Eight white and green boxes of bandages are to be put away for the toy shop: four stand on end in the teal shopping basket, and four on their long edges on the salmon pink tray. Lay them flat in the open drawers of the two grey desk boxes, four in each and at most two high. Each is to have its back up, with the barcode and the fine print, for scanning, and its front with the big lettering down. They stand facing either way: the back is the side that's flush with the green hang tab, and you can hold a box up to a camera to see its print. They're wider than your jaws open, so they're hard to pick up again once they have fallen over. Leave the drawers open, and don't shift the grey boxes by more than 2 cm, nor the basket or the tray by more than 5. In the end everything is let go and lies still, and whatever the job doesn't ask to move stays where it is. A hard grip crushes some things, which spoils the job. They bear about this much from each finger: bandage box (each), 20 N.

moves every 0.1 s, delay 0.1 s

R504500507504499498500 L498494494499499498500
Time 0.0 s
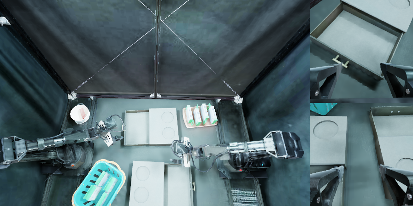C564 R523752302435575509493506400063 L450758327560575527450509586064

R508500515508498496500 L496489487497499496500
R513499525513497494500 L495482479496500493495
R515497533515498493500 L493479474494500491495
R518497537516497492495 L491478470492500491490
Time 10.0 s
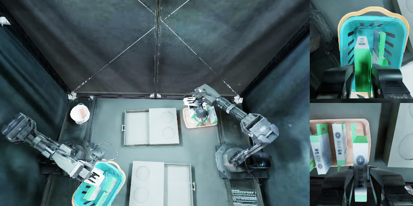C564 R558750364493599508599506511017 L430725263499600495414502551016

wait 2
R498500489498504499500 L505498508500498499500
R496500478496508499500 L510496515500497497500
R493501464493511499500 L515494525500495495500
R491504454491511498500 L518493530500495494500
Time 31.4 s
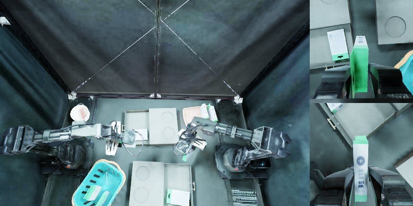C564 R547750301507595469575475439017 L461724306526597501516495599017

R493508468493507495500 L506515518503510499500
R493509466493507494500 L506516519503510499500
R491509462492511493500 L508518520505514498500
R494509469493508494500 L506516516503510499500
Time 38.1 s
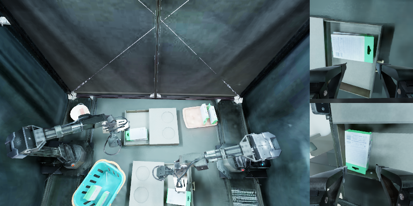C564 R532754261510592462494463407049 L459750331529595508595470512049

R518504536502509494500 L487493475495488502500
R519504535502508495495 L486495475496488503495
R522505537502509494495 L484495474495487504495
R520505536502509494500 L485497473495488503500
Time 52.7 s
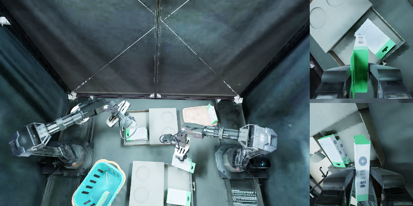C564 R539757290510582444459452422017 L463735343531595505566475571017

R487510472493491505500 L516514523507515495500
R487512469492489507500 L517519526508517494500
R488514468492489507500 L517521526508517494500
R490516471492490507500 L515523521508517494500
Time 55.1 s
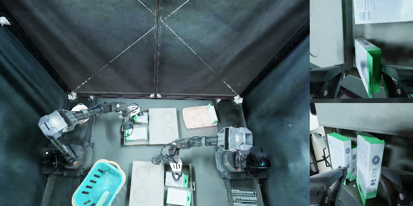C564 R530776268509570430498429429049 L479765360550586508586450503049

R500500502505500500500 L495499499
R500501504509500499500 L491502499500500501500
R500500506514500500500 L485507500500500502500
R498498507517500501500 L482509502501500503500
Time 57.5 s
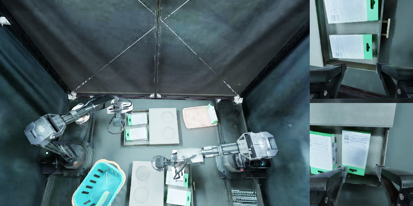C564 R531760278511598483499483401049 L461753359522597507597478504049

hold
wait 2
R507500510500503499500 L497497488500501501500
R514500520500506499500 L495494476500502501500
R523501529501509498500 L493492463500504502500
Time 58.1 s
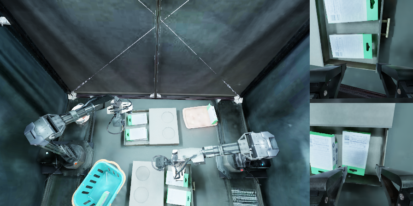C564 R531759279510598483498483401049 L460752358522597508597478503049

R527503535501511497500 L491494456500504502500
R527504533501510496500 L490496457500504502500
R528504533501511496495 L489496459500504503495
R529504533501510496495 L489497458499504503495
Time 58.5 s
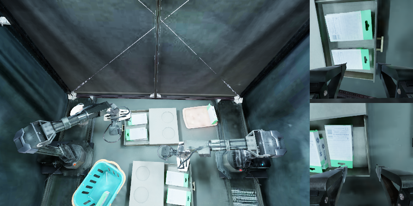C564 R538758290509598483486485402049 L459748345522597508598478499049

R531504533501511496500 L489497456499505503495
R523505523500507496500 L491501469499503502500
R523505522500507496495 L491501470500503502494
R526505525500508496495 L489501465499503503495
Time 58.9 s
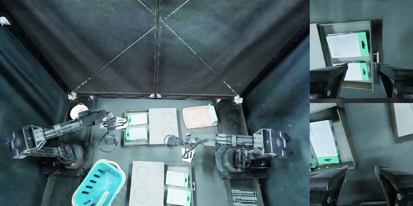C564 R546757300508598484475486404044 L457745333521597507598479494043

R529504531500510496500 L489500458499505504500
R530504534501511496500 L489500455500505504500
R531505532500511496500 L488501456500505503500
R530505529500510496500 L488501459500505503500
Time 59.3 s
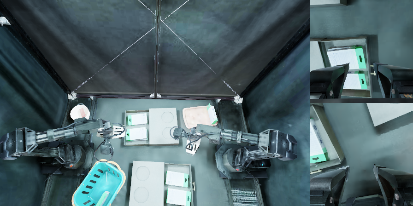C564 R554756311508598484464488408041 L454743319520598507598481490040

R530505529500511496500 L488502460500505504500
R530505529500511495500 L488502459500505504500
R528506526499510495500 L489503462500505504500
R528506526499511496500 L488504463500505504500
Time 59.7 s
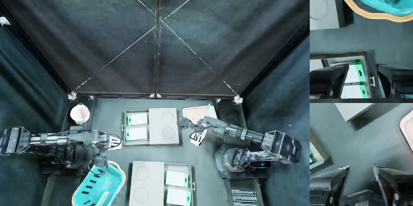C564 R562756322507599485452491413041 L452741305519598506597482485040

R528506526499511496500 L488504462500505504500
R526506523499510496500 L490504467501505504500
R526506523499511496500 L490504466501505504500
R527506525499512497500 L490504464501505504500
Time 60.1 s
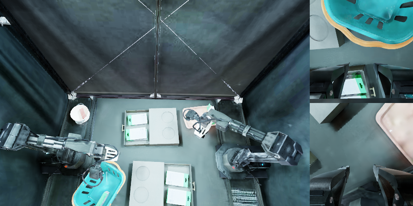C564 R570755332507599486441493420041 L449740292517598505597484480040

R523506520499510497500 L492503470501505503500
R524505521499511497500 L494501468501505502500
R524505524499512497500 L494501465501505502500
R520506519499510497500 L495502472501505502500
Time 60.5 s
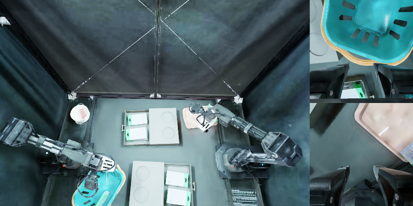C564 R577755340507599486430495428041 L446740281515599504596487475040

R520506521499511498500 L494502471501505503500
R520506524499512498500 L495502469501504503500
R524506528499515498500 L493503462501507503500
R525506528500516498500 L493503462501508503500
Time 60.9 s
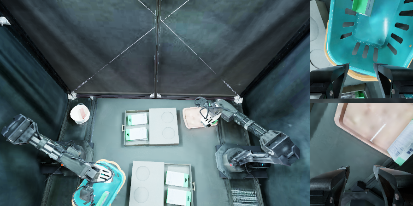C564 R584756348506599486421496439041 L444739270513599504595489469040

R523507526500516498500 L494504465501507503500
R522508525500516498500 L494504467501506503500
R520508523500517498500 L494505469501506502500
R519508521500516498500 L494505470501506502500
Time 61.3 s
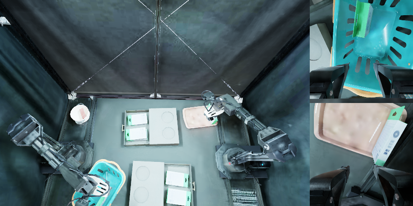C564 R592756357505599488411499455041 L442740258511599503592491462040

R517509520500516499500 L495506473501507502500
R516508517500515499500 L496505476500506502500
R512507511499511499500 L497505483500504502500
R510508508499509499500 L498506486500503502500
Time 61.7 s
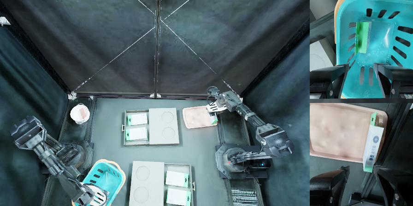C564 R597757363503599489404500471041 L441741249509600503589493455040

R509508508499509499500 L498505487500503502500
R509508508499509500500 L498505487500504501500
R507508505498506500500 L498504490500503501500
R507507505499505500500 L499505491500503501500
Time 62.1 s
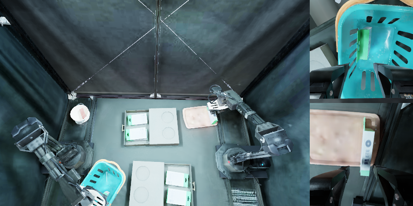C564 R599758366502599490402500481041 L440742246508600502588494452040

R507508505499505499500 L499505492
R507508505499506499500 L498505491501503501500
R507507505498504499500 L498505491
R506507504498503500500 L498505492
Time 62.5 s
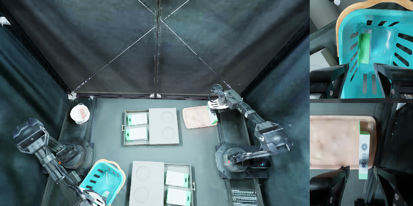C564 R600759367502600491401500485041 L440743243507600502587495450040

R506507502 L499504495
R504506501 L499503497
R504505500 L500502497
R503505500 L500503498
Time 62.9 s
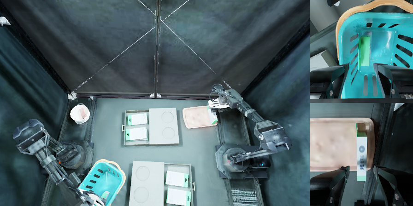C564 R601760368502600490401500487041 L439743242507600502586495449040

R503505500 L500503498
R503506499 L500502498
R503504499
R502502499
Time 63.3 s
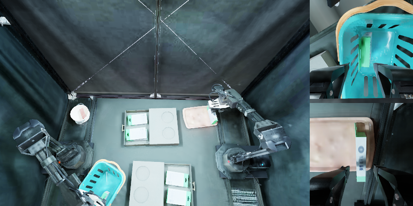C564 R602760368502599489401500488041 L439744242507600503586495449040

hold
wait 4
R500506500 L499509501
R500512500 L498517501
R500517499 L496529503
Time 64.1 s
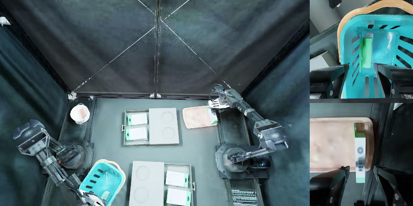C564 R602762369502599489401500488041 L440745241508600502586494449040

R500520497 L495535505
R500520497 L494535506
R500518497 L494532505
R500516497 L494528506
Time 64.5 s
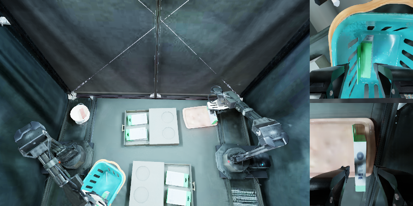C564 R602767369502599489401500488041 L439754241508600501586494449040

R500514497 L494525506
R500510497 L495519506
R500508496 L495515505
R500506496 L496509505
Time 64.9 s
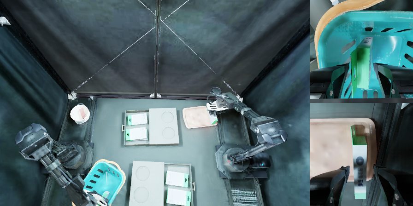C564 R602771369502599489401500488041 L439761242508600501586494449040

R500505496 L497507504
R500503496499500499495 L496506505501500501495
R500502496499500499495 L496505505501500501495
R500502496499500500490 L496504505501500501490
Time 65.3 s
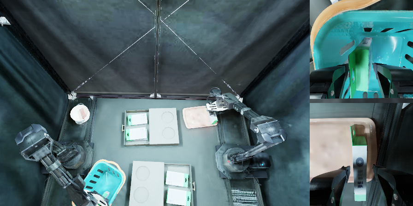C564 R602772369502599489401500488038 L439762241508600501586494449037

R500502496500500500490 L496504505501500501490
R500502497500500500490 L497503503501500500490
R500501498500500500490 L499501502500500500490
R499499500500500500490 L500500501500500500490
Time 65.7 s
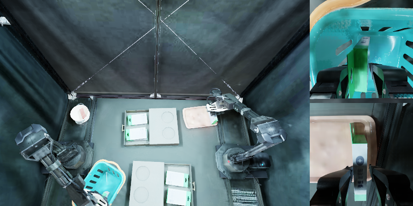C564 R602773368502599489401500488024 L438763242507600502586495449024

R499499499500500500490 L500500500500500500490
R499499500500500500491 L500500501500500500490
R499499500500500500492 L500500501500500500491
R499499500501499500495 L501500500500500500492
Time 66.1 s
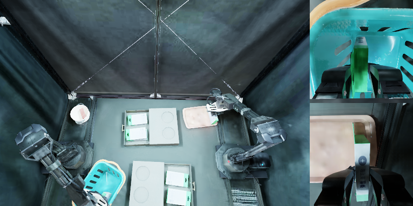C564 R602773368502599489401501488017 L437763243507600502586495450017

R499499500500499500495 L501500500500500500495
R499499500500500500505 L501500500500500500495
R500492501 L500489501500500500505
R500486501 L500478500
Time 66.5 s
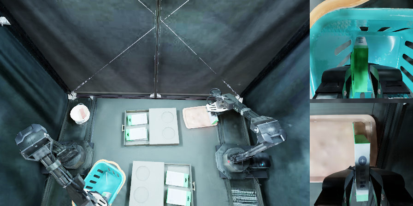C564 R602772368502599488401501488017 L437763243507600502586495450016

R499477502 L501462499
R499471504 L503451497
R499466504 L503443497
R499464504 L502439497
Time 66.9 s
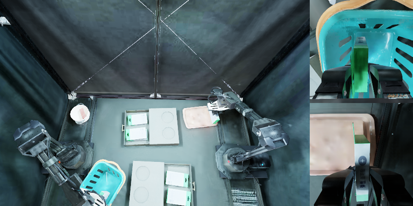C564 R602766367502599487401501488017 L437752244506600503586496449016

R499465505 L502440497
R500466504 L502443497
R500471504 L502452498
R500475504 L502458498
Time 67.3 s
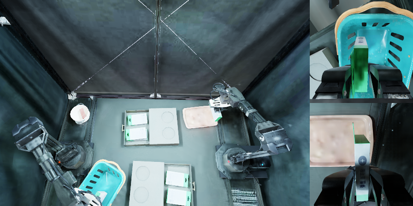C564 R602755367502599487401501488017 L437733243506600503586496449016

R500484504 L502472498
R500491505 L502484498
R500495505 L502491498
R500496505 L502493498
